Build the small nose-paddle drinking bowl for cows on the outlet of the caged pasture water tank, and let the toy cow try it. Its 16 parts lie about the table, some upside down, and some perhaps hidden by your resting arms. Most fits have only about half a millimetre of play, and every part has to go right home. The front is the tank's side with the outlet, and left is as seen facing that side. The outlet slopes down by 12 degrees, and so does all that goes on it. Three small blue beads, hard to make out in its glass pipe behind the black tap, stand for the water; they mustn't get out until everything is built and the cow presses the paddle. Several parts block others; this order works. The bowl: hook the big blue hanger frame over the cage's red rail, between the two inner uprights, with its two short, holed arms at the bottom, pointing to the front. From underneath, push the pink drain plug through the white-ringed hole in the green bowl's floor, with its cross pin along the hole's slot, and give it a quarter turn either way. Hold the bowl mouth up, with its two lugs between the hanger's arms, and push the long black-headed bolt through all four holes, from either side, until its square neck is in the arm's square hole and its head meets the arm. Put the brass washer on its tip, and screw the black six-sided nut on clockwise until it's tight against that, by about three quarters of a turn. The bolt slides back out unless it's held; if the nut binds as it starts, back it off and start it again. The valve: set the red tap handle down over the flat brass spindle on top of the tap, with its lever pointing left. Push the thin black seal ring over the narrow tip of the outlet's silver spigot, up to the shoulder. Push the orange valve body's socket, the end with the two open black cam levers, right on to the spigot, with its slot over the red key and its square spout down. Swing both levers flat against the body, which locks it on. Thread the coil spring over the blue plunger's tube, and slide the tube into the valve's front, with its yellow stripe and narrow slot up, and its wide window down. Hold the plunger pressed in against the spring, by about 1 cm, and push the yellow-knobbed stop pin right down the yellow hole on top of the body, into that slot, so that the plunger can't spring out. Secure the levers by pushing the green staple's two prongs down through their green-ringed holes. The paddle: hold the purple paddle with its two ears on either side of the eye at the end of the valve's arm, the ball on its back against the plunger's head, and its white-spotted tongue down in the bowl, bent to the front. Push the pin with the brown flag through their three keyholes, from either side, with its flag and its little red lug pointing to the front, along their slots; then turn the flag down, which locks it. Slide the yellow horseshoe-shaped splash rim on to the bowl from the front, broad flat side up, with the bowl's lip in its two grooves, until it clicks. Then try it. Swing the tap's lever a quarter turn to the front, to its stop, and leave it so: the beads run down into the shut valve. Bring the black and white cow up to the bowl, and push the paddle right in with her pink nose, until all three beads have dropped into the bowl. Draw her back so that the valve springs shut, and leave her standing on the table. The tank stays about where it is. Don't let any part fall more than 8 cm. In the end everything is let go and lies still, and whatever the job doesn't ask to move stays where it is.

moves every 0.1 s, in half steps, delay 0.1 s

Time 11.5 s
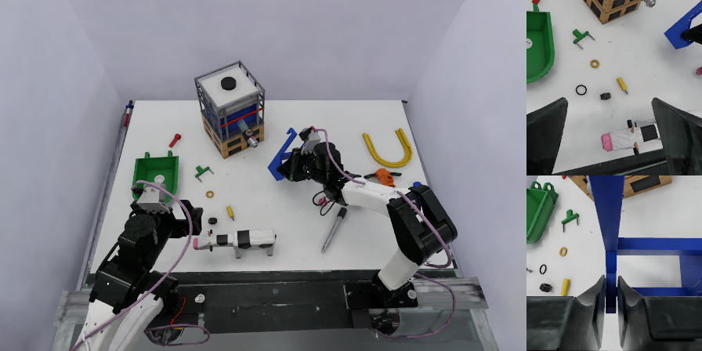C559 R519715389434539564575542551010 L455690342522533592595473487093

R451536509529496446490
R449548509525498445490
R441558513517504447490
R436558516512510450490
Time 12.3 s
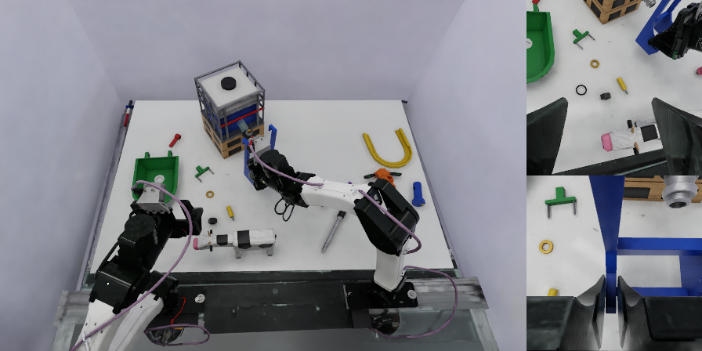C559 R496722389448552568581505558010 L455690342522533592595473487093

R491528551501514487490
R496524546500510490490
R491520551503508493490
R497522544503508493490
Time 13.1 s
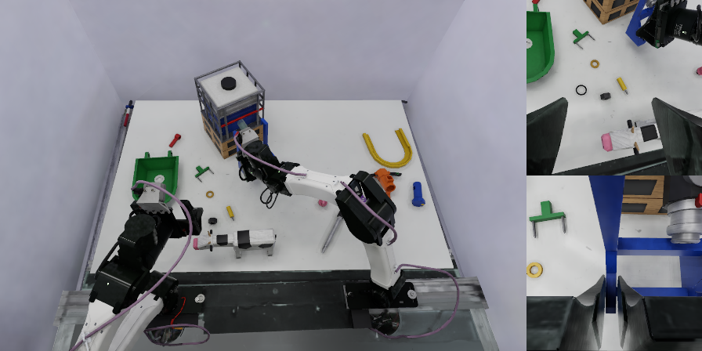C559 R492725397454555569584502555010 L455690342522533592595473487093

R493504544506504499490
R495502544508504498490
R495502544508504498490
R496502538508504500490
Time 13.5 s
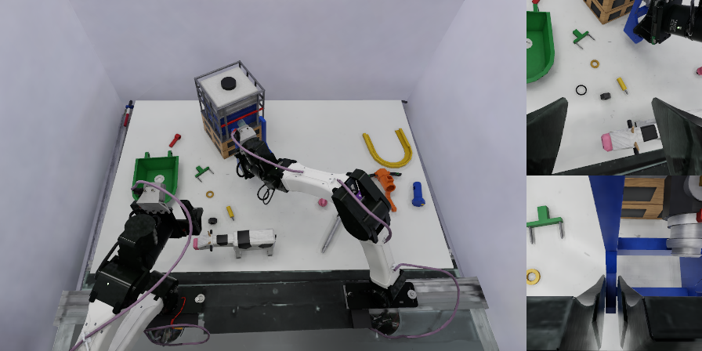C559 R490725400454556569584501554010 L455690342522533592595473487093

R499502533508504500490
R500500529506504501490
R502502528506504501490
R502502528506504501490
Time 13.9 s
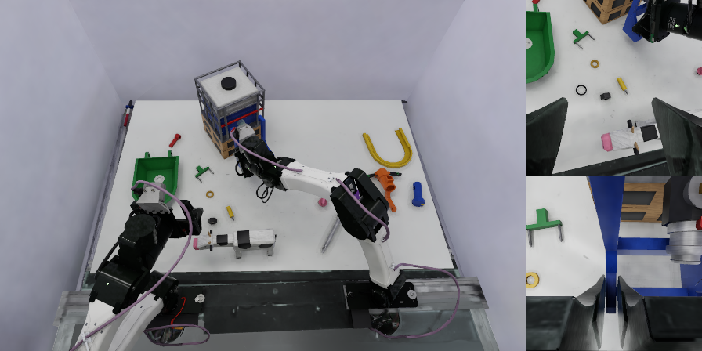C559 R490725400454556569584501554010 L455690342522533592595473487093

R502502528508504500490
R501502524506504501490
R500502518506502501490
R500504508
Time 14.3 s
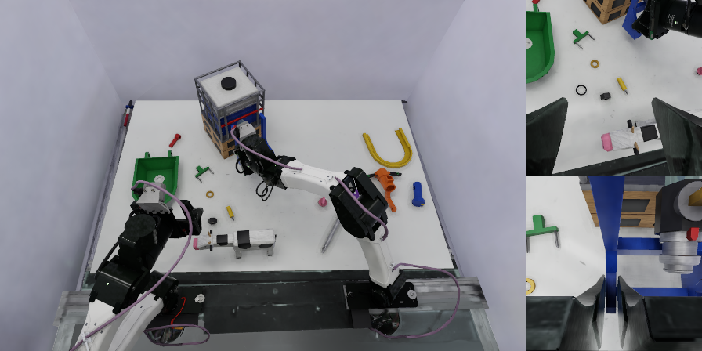C559 R490725404455554571585501553010 L455690342522533592595473487093

hold
hold
hold
hold
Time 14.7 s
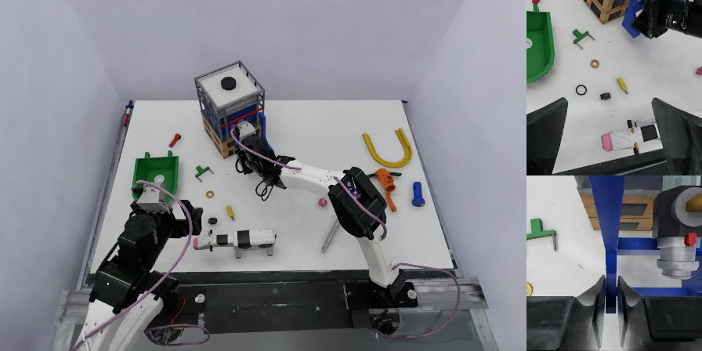C559 R490725404455553572585500553010 L455690342522533592595473487093

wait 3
R500502500
R499500504
R497500507
R494498510
R492496510
R490494512
R492492512
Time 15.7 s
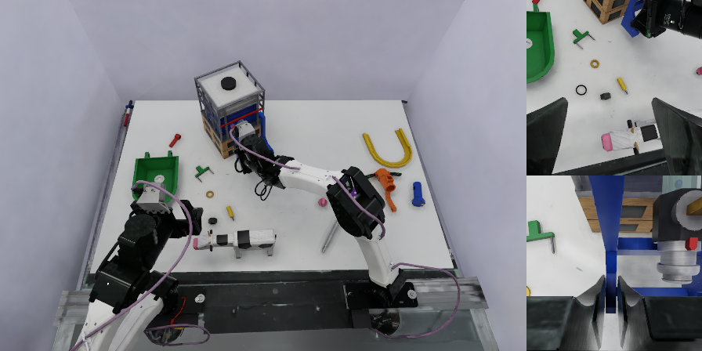C559 R489726406455553572585499553010 L455690342522533592595473487093

R494494511
R496494511
R498494511
R498494511495500497490
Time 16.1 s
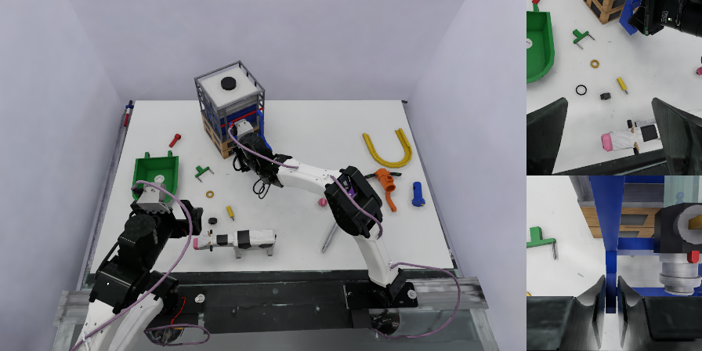C559 R488725407455552573585499553010 L455690342522533592595473487093

R498494511495500497490
R498494511495500497490
R500494508495500497490
R501496506
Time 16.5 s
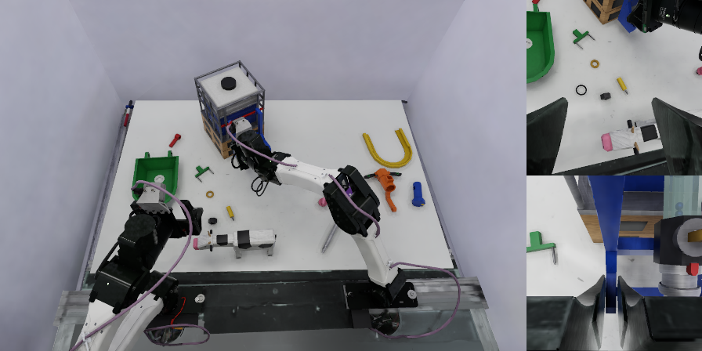C559 R487725409455552573585499553010 L455690342522533592595473487093

R503496503
R504496501
R504496501
R504496501
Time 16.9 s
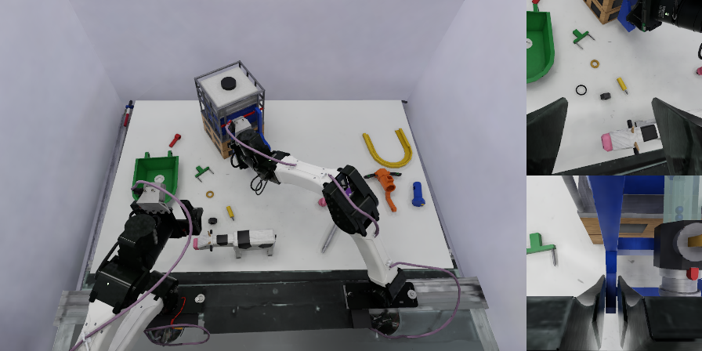C559 R487725409456553573585499553010 L455690342522533592595473487093

R502496502
R502496502
hold
hold
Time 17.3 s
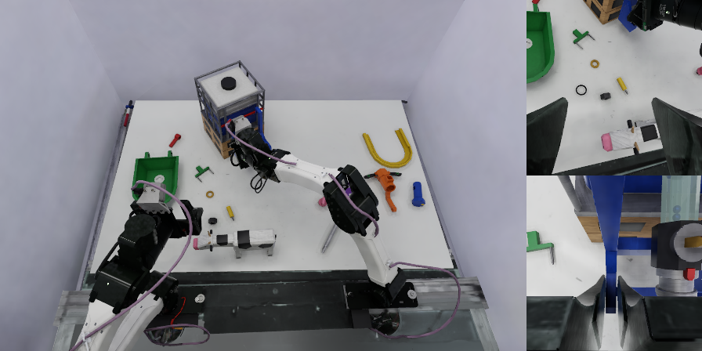C559 R488725409457555572585499552010 L455690342522533592595473487093

R498496500
R496496499
R496496499
R496498499
R494498501
R493498504
R491498506
R490498508
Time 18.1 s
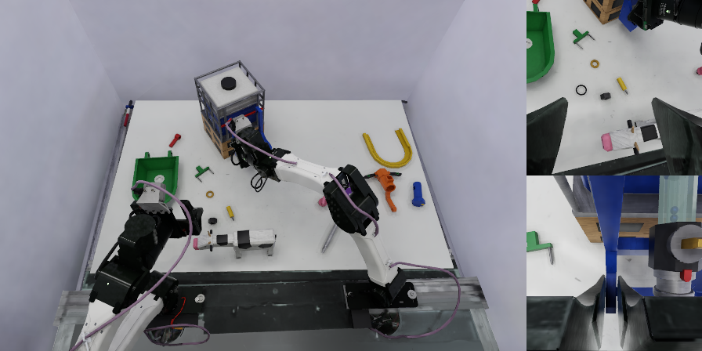C559 R488725410457555572585499552010 L455690342522533592595473487093

R490498508
R492498508
R492500510
R492500510
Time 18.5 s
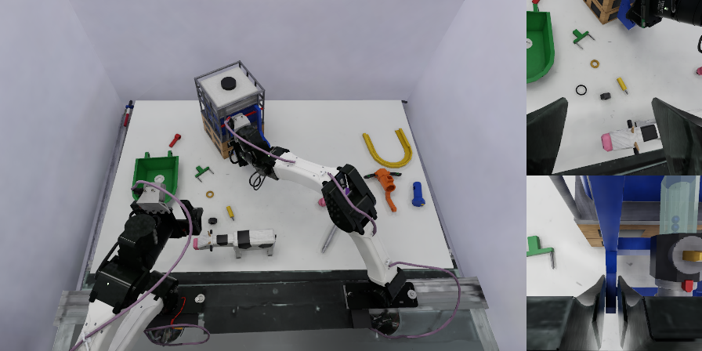C559 R486724411456554572585499552010 L455690342522533592595473487093

R492502510
R492502510
R493504508
R494504510
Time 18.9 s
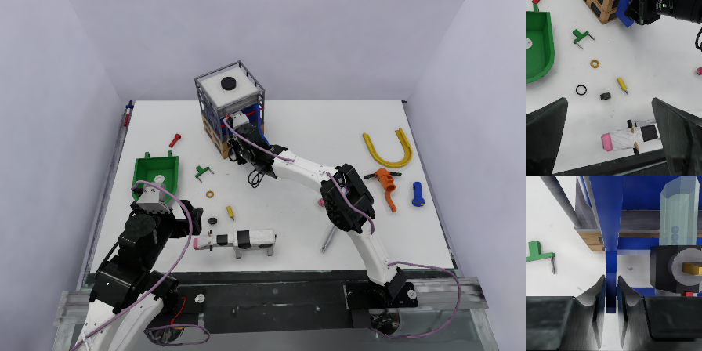C559 R485724413456554572585500552010 L455690342522533592595473487093

R495506505
R498510500
R500514498
R502512498
